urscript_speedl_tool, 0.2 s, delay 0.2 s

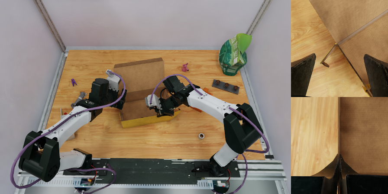R 53 867 395, -66 74 -12, -18 0 98, 2. L -158 844 486, 33 63 71, 91 -1 -42, 87. Camera 956, -1 87 50, 100 1 0

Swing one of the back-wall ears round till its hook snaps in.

speedl(in_tool([0.000, 0.000, 0.000, 0.00, 0.00, 0.00]), a=5) # right
rq_move(255) # right
speedl(in_tool([-0.008, 0.000, 0.007, 0.00, 0.00, 0.00]), a=5) # left
rq_move(1) # left
